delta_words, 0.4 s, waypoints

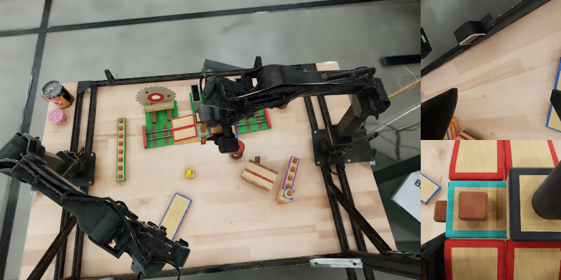R -15 620 278, -55 84 3, -16 -14 98, 63. L -109 731 -26, 45 88 -17, -80 48 37, 79. Camera 890, -2 93 36, 100 2 0

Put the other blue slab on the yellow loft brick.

R close 41 L left 58 down 77 away 22 tipaway 10 cw 1 tipleft 26 open 1
